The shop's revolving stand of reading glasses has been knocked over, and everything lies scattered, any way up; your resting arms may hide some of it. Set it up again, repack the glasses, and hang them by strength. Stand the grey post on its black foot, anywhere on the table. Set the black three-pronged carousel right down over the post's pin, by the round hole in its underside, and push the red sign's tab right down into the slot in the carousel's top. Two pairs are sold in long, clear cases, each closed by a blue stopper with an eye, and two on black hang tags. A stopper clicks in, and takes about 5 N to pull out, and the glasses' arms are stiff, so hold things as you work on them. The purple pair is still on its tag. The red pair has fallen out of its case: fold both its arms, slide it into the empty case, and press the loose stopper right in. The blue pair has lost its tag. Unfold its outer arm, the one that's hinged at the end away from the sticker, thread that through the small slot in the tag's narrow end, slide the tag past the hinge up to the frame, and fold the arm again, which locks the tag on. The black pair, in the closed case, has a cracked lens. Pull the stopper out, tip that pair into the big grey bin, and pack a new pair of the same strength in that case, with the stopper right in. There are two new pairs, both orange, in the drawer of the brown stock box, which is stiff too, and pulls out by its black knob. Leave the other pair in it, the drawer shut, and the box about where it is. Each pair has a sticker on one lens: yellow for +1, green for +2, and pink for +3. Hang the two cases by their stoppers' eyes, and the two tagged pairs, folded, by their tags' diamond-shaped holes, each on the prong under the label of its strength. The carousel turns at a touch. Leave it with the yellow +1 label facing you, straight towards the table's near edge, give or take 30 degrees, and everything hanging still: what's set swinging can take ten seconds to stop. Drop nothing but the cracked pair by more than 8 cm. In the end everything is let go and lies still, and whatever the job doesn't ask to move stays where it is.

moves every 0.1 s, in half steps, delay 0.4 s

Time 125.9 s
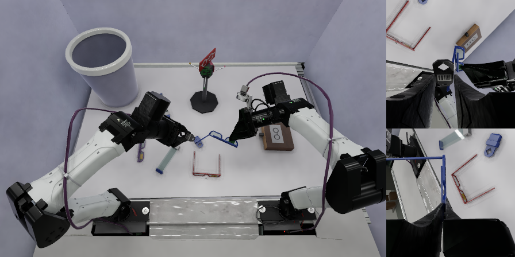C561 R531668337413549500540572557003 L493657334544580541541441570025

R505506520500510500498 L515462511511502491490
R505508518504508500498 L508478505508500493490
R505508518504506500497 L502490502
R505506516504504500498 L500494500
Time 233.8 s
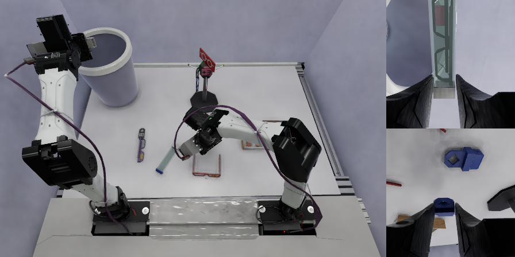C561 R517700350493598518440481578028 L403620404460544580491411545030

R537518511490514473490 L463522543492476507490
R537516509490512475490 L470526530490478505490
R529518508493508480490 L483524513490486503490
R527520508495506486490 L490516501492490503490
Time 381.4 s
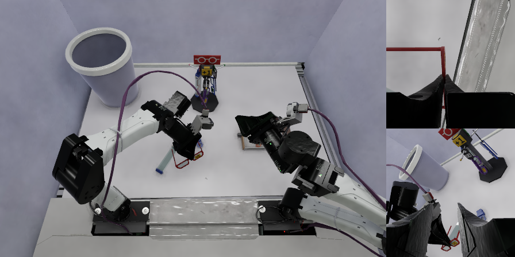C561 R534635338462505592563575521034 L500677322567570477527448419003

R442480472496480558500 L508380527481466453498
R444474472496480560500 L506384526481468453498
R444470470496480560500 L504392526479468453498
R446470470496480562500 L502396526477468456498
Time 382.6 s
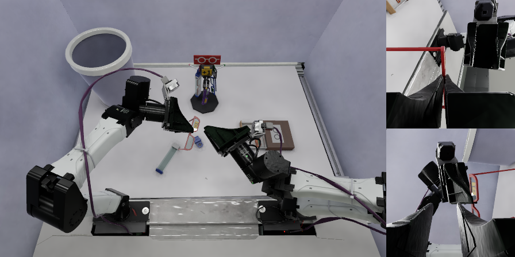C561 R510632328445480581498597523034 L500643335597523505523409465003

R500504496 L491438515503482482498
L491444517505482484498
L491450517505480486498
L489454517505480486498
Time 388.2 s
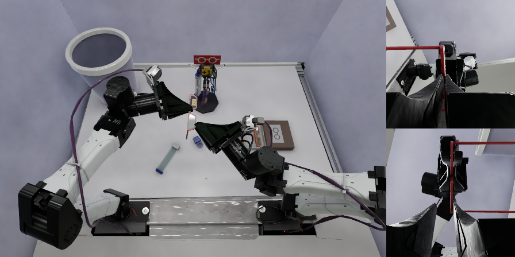C561 R502627327440478577492597522024 L499626342596502526508402479003

R502508504 L496490506
R500508502500502498476 L496490506
R500508502500500498476 L498492506
R500502502500500498484 L498492506
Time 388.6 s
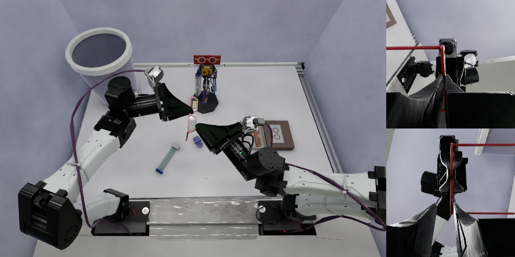C561 R503628327440478577492597522024 L499627340597503524508402479003

R500492502 L499494508
R500492500 L499494508
R498492498 L498494506
R498492498 L500494504
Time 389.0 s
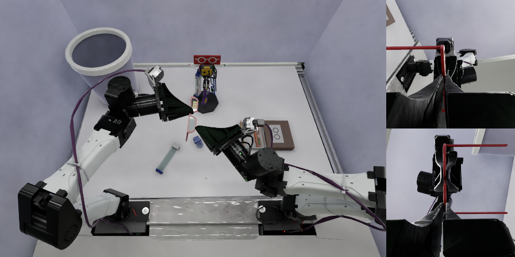C561 R503630327440479577493598521003 L499626340597503523508402479003

R500492498 L500494504
R500494500 L500494504
R500492500 L498494504
R500492500 L498496504
R500494500 L500496504
R500494500 L500496504
R500494500 L500496504
R498494500 L498498504
R500496500 L498498504
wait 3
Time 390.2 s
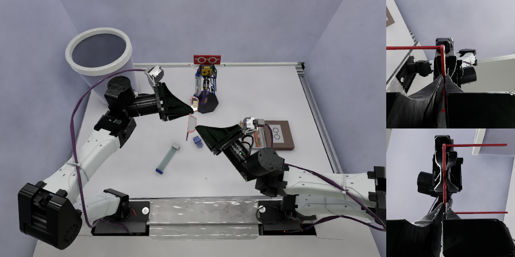C561 R503629327440479577493597521003 L500626340597502523507403479003

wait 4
L500502502500500500522
L500502502500500500522
L500502502500500500519
R496506500 L501502490500506500500
R494512500 L503502486498510500500
R494512500 L503502486500510500500
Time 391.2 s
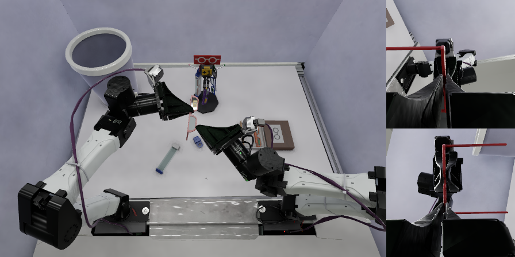C561 R503629327440479577493597521003 L499626341597502525508403479013

R494512502 L503502488500508500500
R494510502 L501502488500508500500
R496508502 L501500492
R498504500 L502500494
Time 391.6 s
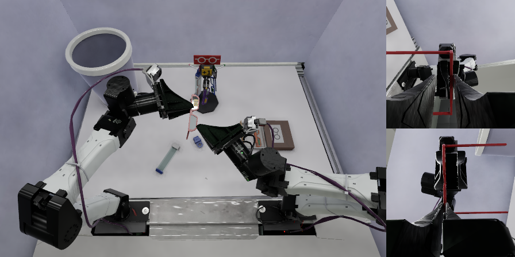C561 R503627327440478577491597522003 L499626342596502528508403479024

hold
hold
hold
hold
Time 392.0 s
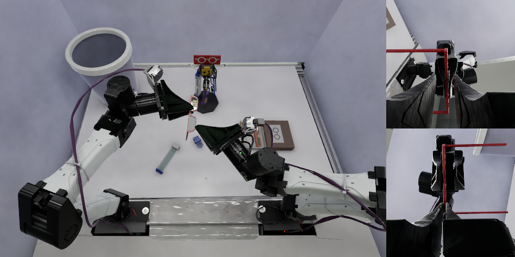C561 R503629327440479577493597521003 L499626341597502524507403479024

L475500494
L451500488
L426502477502496500500
L415504462
L418524442506496504517
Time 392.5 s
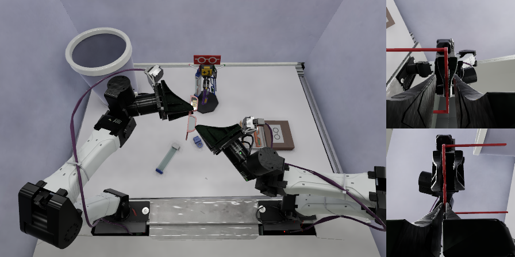C561 R503629327440479577493597521003 L499626341597502524507403479024

L423542435508496505517
L446550448504496506512
R509496513486494501498 L480554471511492507500
R516492527472486502498 L508554495517486509500
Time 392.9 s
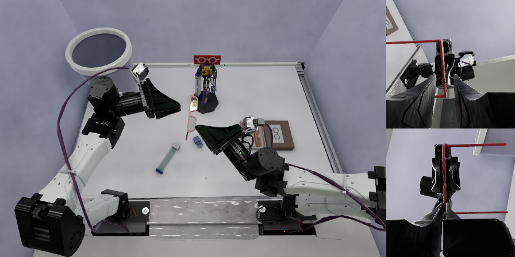C561 R503629327440479577493597521003 L488623340596499529507404474026

R523488540460480505498 L530566520523478510500
R525486542452476505498 L541564535531470512500
R517502535446470502498 L545560547539464511500
R508518529440466498498 L544556555543458511500
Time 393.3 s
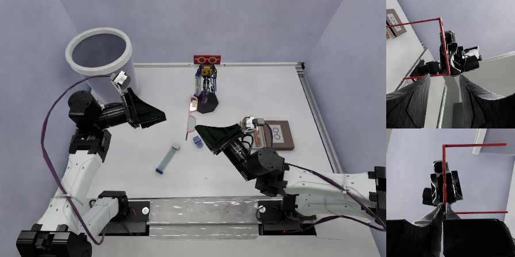C561 R503628329438481576493598518003 L480626334594499533511407464040

R510524527438464498498 L541556561545456511500
R512520525438464500498 L539554567545454511500
R512518525436464503498 L535554570545452511500
R510516523436464503498 L535550568547452511500
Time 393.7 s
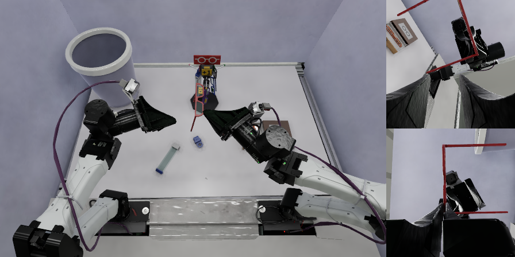C561 R508622337435489575487599503003 L487633336592498539517413454040

R512512521436464503498 L533546564549452509500
R514506521438466504498 L531540562551454508500
R516502521438466504498 L526536560551454506500
R517502519438466506498 L524528556553454506500
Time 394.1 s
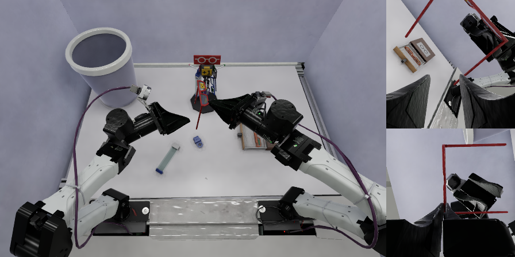C561 R512621345425508565488596474003 L497642343585493552531426440040

R519500519438468506498 L509508539542462503500
R521500517438468506498 L494492523532472500500
R521498517438468506498 L479478510522480496500
R523496516438468506498 L480482501514486495500
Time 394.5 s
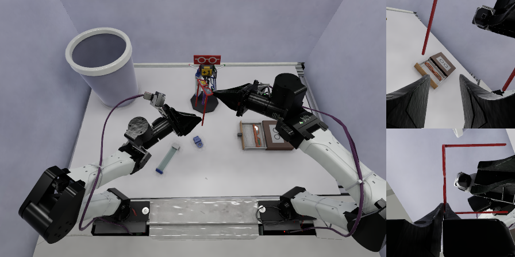C561 R515620351418519553490588453003 L504650350578488562543439433040

R523502516438470504498 L484500497504492498500
R525510514438470504498 L488508495500494500500
R518514499450478504498 L491512493
R517524491458482503498 L496506494
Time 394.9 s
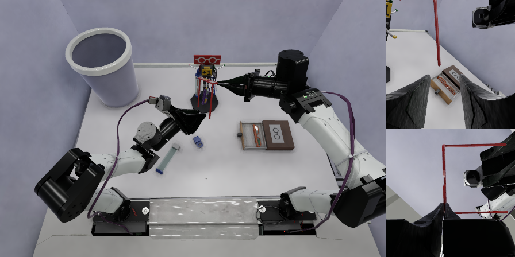C561 R518618358411528537496574433003 L506649355571479567551450430040

R515528485466486502498 L498498494
R513522491474486502498 L500492496
R514522499478490502498 L500492496
R514522499478490502498
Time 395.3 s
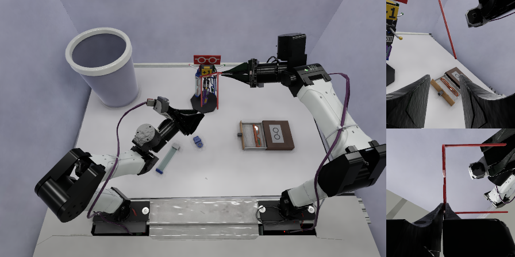C561 R521618364407533519503555417003 L504651355569479570554450432040

R514520497480492503498
R512516497480492503498 L502504500
R512514497482494503498 L502506500
R510508495484494503498 L502506500
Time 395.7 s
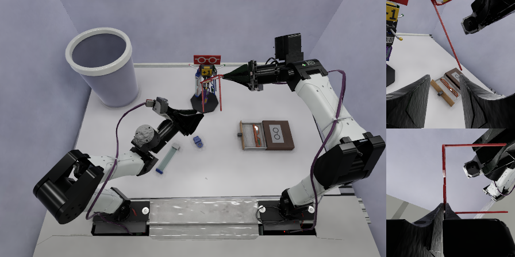C561 R522622364407534511507548413003 L504649354568477569553451431040

R510504493486496503498 L502504500
R509500491488498503498 L502506500
R507498491490498503498 L502506500
R507498491490498503498 L502504500
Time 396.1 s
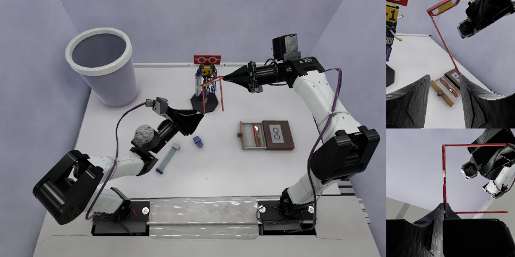C561 R522624366406534507509544411003 L504649354568477569553451431040

R507498491490498503498 L502504500
R506498494490498503498 L502504502
R504500496494500500498 L502504502
L500504502
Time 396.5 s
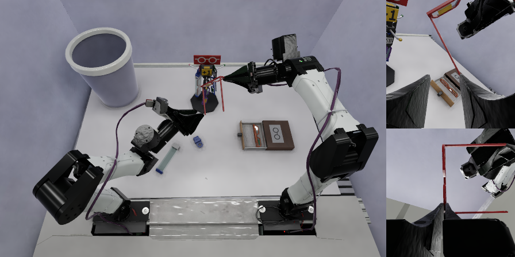C561 R523624365406534506510543410003 L504649354568477569553451431040

L500504502
L500504502
L500504502
L500504502
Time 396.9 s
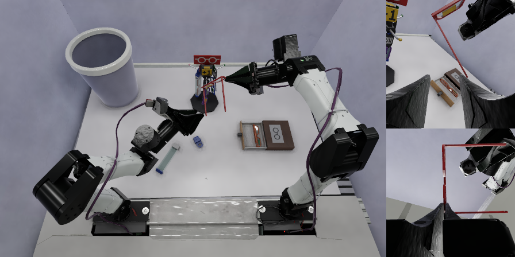C561 R523624364406533505510540409003 L504649354568477569553451431040

L505498510500500496481
L507490520499502492481
L512480525499502488471
L512458529505502482484
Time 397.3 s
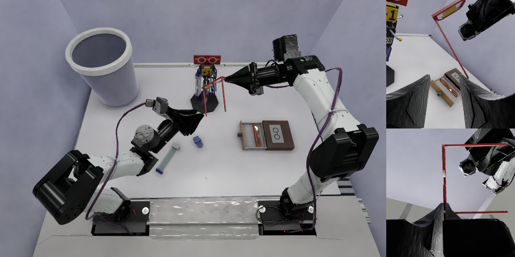C561 R523624364406533504510540409003 L504649354568477569553451431040

L519426519507500479484
L523412508505496480500
L526406500493492480500
L526406494483486481500
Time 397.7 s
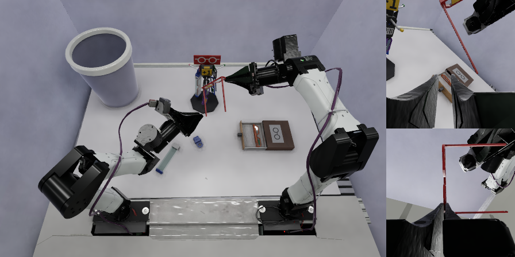C561 R523624364406533504510540409003 L506654356569481570553447434004

L522404504477482484500
L515412517471478484500
L508424533467476486500
L503436542465476488500
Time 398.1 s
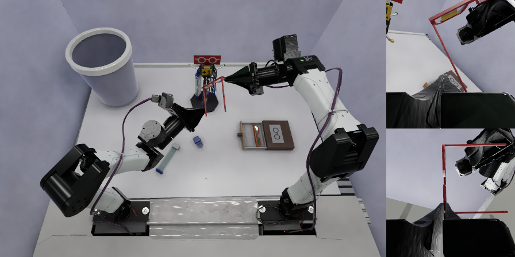C561 R523624364406533504510540409003 L511645356567478571549442435000

L497446544469480490500
L491452543475482490500
L491462537481486491500
L488472535488490495500
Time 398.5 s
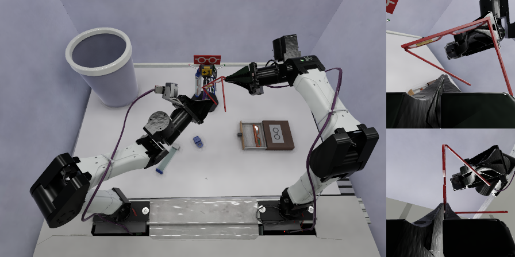C561 R523624364406533505510540409003 L515635357561483577550433445000

L490474533492492495500
L488474535494492494500
L490474529496492494500
L491472521500494494500
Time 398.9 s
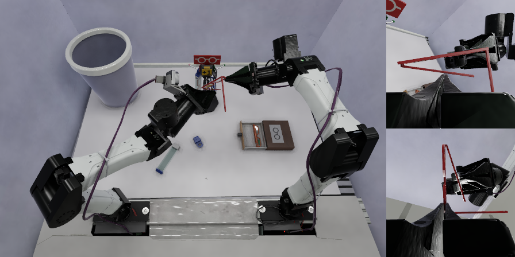C561 R523624364406533505510540409003 L515630362557490582550425457000

L497478486496492494500
L503484456491490493500
L507488431487488491500
L508486411487488489500
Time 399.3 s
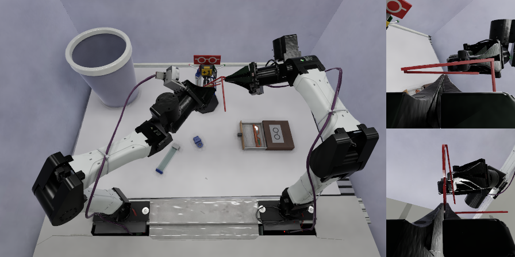C561 R523624365406533505510540409003 L515630364555494583551423461000

L496494412485484489500
L490510419481480491500
L492514422477476492500
L495514424473474494500
